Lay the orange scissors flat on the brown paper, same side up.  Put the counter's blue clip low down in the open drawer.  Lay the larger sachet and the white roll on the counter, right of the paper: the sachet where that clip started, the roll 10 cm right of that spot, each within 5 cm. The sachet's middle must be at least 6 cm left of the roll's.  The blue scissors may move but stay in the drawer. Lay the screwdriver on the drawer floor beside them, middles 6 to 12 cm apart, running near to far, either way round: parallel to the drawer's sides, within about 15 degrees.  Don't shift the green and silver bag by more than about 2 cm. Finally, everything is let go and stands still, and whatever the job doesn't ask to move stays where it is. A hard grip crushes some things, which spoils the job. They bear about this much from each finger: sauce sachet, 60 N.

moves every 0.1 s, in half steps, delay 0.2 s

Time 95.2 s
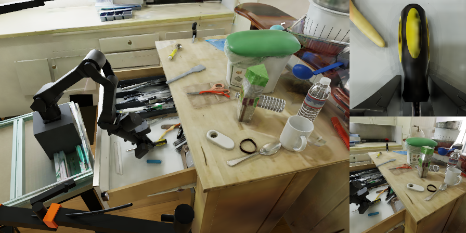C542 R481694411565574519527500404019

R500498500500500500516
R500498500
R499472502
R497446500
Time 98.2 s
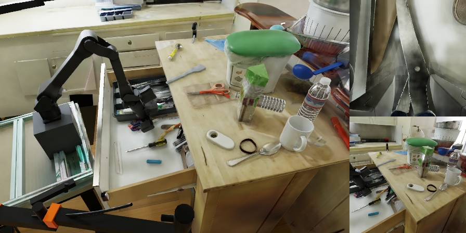C542 R474694449528592528534518408030

hold
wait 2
R500500500500500500477
R499502502500500500477
R500500500500500500487
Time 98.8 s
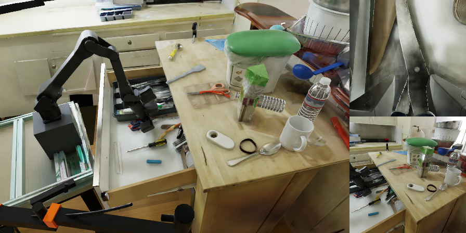C542 R474694449528592528534518408025

R500500500500500500490
R500500500500500500490
R500500500500500500490
hold
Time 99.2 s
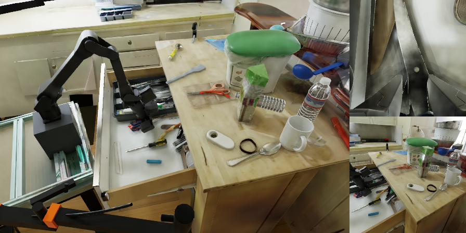C542 R474694449528592528534518408018

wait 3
R498482499
R497464498
R492464481
R487476465
R472490435500496500490
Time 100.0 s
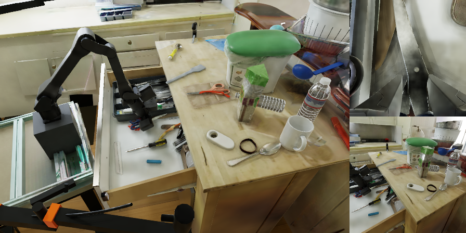C542 R473690448528592528534518408018

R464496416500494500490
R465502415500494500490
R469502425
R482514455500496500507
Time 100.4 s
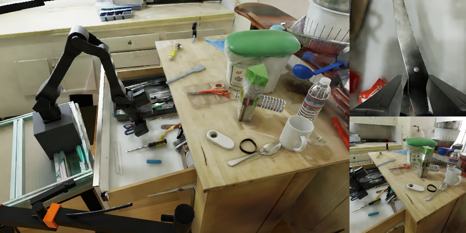C542 R467688435527592529536518408009

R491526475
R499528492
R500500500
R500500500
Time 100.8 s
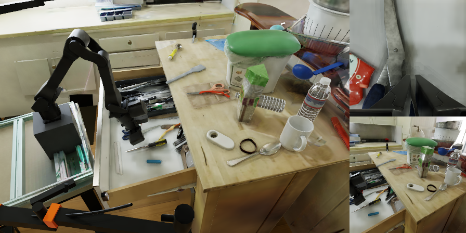C542 R464691427526592530538519409004

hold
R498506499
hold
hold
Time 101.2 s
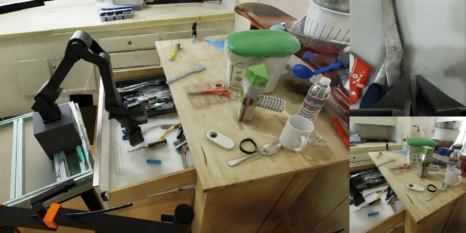C542 R463692427526592530538519409004

R502486504499502502512
R504474508497504500512
R513482525487512497518
R519498540480520497510
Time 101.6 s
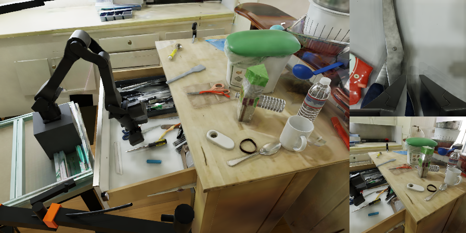C542 R463690427526592529537518409014

R517516533484516498509
R511528519491510498500
R504530505
R505522504
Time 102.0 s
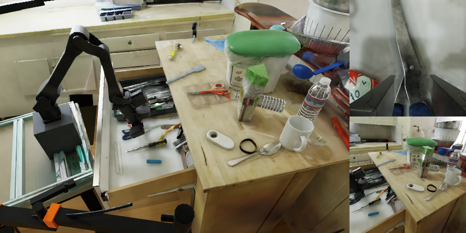C542 R466691433529594517528508404030

R503510500
hold
hold
hold
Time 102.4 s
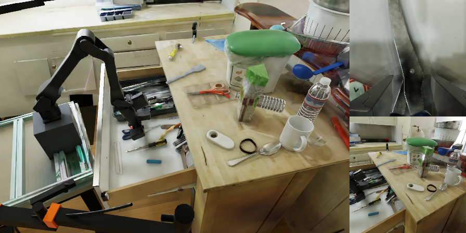C542 R466695433530594515527506404031

R503500500500500500478
R502498501500500500478
R501498498500500500491
R500500500500500500493
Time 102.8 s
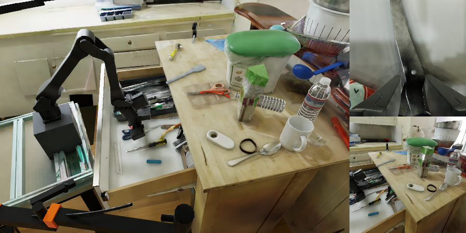C542 R466695434530594515527506404017

R500500500500500500493
R500500500500500500493
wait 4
R501500493500490500490
R499500484500480500490
R499500479499476502490
